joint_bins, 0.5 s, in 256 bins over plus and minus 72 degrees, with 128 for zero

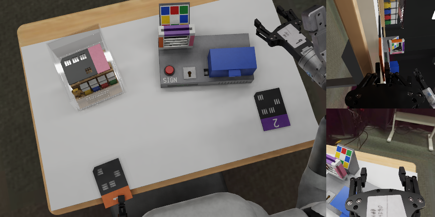R joints -4 15 31 -125 3 48 46, 462 -337 240, 93 25 -27, 27 -96 2, 60. L joints 51 29 38 -95 -107 -36 -59, 155 141 0, 99 -16 0, -1 -9 100, 8. Camera 116 32 1058, 24 -7 -97, -27 -96 0

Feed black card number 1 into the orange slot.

139 155 111 131 134 146 149 50 128 128 128 127 128 128 128 0
